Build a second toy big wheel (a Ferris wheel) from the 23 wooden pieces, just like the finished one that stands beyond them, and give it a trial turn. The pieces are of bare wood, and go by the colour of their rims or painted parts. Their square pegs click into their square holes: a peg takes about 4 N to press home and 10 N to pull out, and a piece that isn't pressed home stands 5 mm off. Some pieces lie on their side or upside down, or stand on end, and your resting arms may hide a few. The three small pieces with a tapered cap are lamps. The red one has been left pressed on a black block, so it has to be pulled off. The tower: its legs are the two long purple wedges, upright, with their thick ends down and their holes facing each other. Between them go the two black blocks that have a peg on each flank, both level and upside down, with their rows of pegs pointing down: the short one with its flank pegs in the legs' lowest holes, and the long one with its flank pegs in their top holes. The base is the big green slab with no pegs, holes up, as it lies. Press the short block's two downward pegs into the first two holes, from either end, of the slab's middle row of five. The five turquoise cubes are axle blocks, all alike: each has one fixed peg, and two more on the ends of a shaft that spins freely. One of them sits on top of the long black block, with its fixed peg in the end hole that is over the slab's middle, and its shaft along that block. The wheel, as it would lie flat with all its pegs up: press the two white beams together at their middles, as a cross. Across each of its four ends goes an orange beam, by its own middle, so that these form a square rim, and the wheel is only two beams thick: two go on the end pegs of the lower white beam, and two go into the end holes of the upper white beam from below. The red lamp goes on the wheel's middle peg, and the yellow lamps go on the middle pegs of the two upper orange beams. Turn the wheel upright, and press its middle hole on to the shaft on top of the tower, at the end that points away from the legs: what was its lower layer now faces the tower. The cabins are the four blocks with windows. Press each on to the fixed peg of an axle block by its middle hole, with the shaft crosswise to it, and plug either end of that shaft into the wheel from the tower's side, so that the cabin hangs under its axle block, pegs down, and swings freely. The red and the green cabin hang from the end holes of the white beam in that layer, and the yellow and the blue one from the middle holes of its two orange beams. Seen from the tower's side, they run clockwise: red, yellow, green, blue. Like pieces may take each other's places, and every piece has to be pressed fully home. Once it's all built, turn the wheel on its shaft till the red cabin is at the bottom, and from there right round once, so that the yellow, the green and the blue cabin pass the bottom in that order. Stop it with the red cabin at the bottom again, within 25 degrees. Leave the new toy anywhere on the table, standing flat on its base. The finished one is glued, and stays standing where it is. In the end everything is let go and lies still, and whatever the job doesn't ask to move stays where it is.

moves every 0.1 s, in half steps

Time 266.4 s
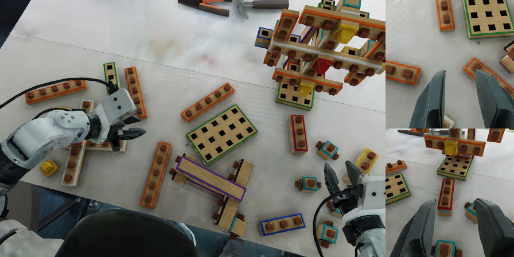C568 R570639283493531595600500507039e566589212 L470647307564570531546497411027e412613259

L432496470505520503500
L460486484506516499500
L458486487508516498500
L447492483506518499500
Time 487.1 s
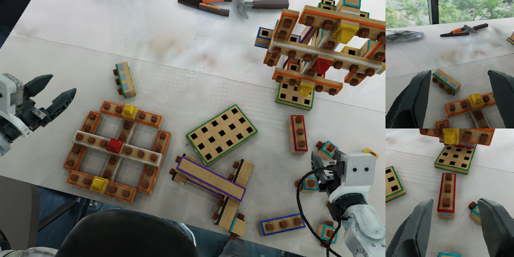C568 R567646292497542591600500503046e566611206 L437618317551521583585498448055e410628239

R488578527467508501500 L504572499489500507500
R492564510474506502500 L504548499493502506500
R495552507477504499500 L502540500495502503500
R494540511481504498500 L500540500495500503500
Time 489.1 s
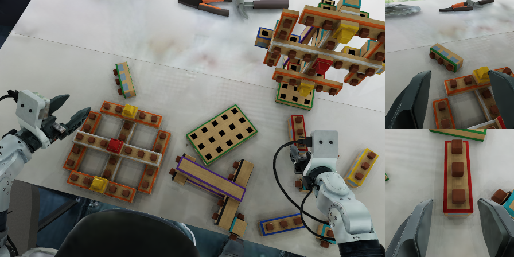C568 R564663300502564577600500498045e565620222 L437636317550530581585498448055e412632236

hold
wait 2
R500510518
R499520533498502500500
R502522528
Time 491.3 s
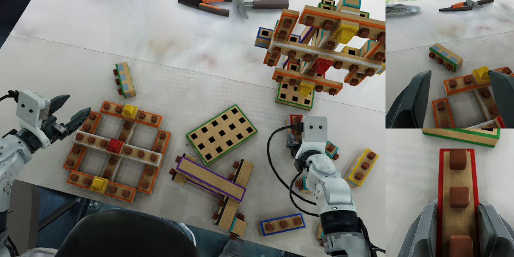C568 R564671311502565576600500497032e560625234 L438636317550530581585498448055e412632235

hold
hold
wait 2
R503474497502504498490
R508450492501508496490
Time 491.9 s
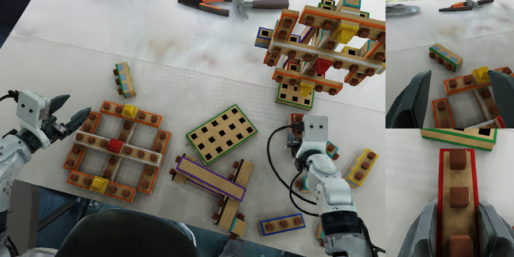C568 R564668311505564577600498496032e561624233 L438636317550530581585498448055e412632235

R520450479505520493490
R530464471508530488490
R536470467509534484490
R543464470510536481490
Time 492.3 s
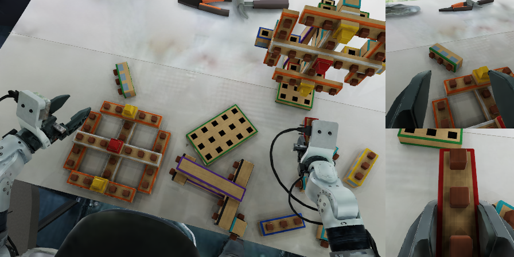C568 R570663306523561576597489478032e562624227 L438636317550530581585498448055e412632235

R544462470512538481490
R544464468512538481490
R544464468512538481490
R542466468512536481490
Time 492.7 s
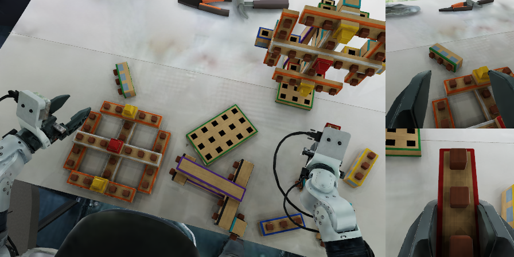C568 R578658300547552571588480456032e563625223 L438636317550530581585498448055e412632235

R528476479510524488490
R525480482508522490490
R527482482506522489490
R526484480506522489490
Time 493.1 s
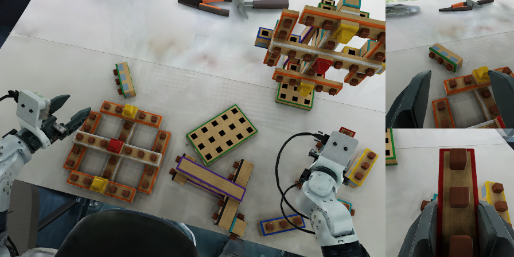C568 R582656296560546565579476444032e562626222 L438636317550530581585498448055e412632235

R521486483504516489490
R518494488504512491490
R514502491503510493490
R512508491503510493490
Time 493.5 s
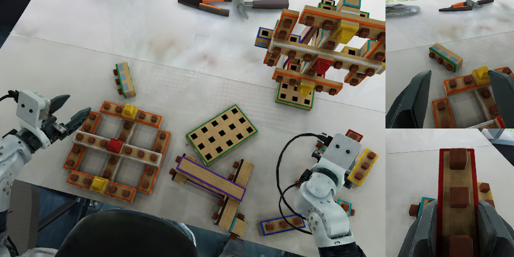C568 R584655295566542562574475438032e561627221 L438636317550530581585498448055e412632235

R514514489501510494490
R514514489501508494490
R512510491501506496490
R507504494
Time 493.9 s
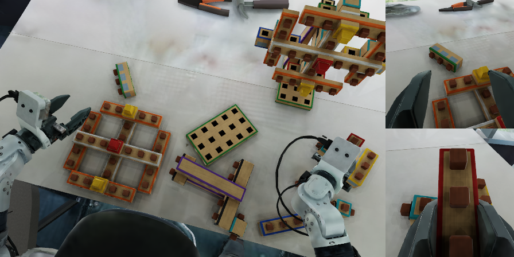C568 R585657294570540560571474435032e560629221 L438636317550530581585498448055e412632235

R505502495
R503502495
R503502497
hold
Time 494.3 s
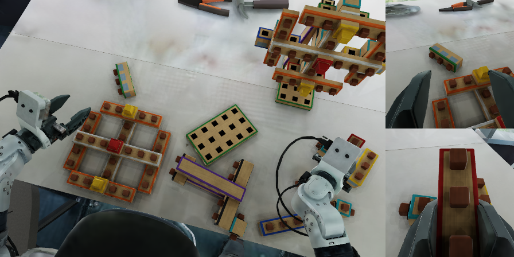C568 R586657293570540559571474434032e560629221 L438636317550530581585498448055e412632235

hold
hold
hold
hold
R490500512498502500490
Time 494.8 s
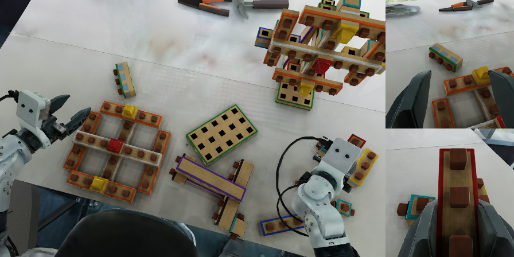C568 R586657293571540559570473434032e560629221 L438636317550530581585498448055e412632235

R482500522497504503490
R479502525495502503490
R484506518495502503490
R490506510
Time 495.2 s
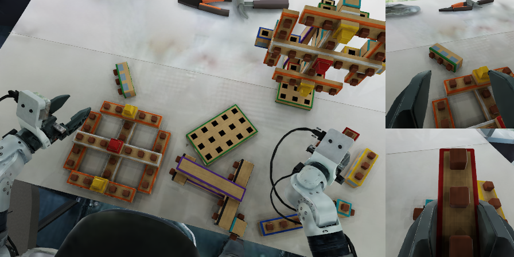C568 R583657297571541557569473433032e559630226 L438636317550530581585498448055e412632235

R490506510
R490506510497502503490
R487506515
R488504513
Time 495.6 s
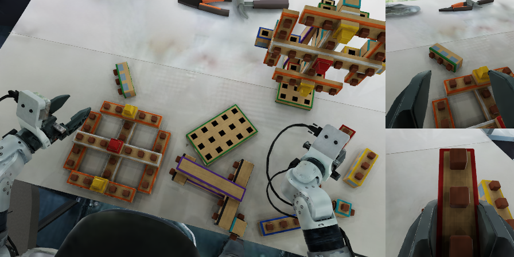C568 R581658299571542556569473433032e557631228 L438636317550530581585498448055e412632235

R488506513497500503490
R492504510
R493502508
R495502503
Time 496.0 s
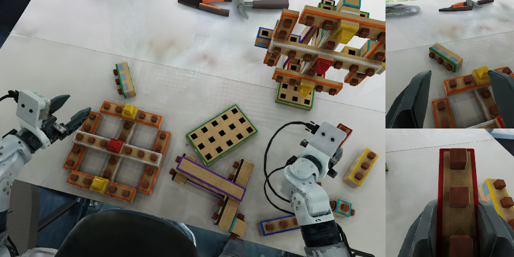C568 R581658300571543555569473432032e557632230 L438636317550530581585498448056e412632235

R495498503
R497498503
R495498503
R497498503
R497498503
